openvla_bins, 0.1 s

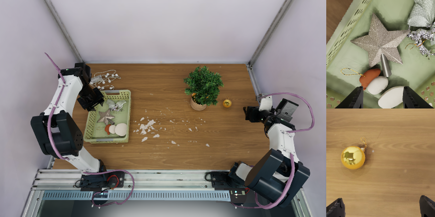R 437 3 830, -6 -33 94, 100 -3 5, 63. L -324 -10 833, 2 45 89, 77 -58 28, 34. Camera 849, 0 -51 -86

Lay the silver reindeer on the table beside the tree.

128 128 128 128 127 128 184 133 127 131 126 120 117 97
